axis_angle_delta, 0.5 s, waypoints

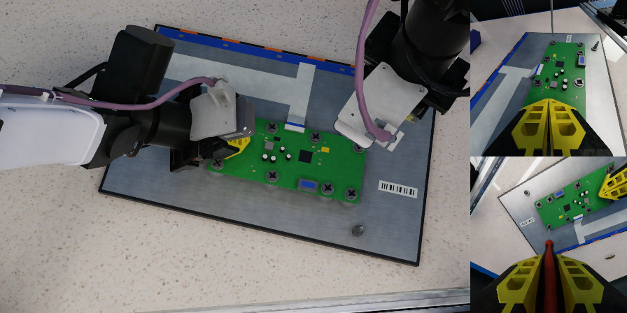R 253 -173 169, 3 1 -100, 65 76 3, 18. L 272 -12 44, 0 -84 -55, -99 5 -9, 0. Camera -19 31 711, 37 -5 -93, -8 -100 2

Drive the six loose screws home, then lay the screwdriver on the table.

right position: 0.5 0.5 -0.9; rotation: -0.08 0.38 0.92 2.6; gripper: 0.0
left position: -1.4 1.3 -2.3; rotation: 0.70 0.71 0.08 6.1
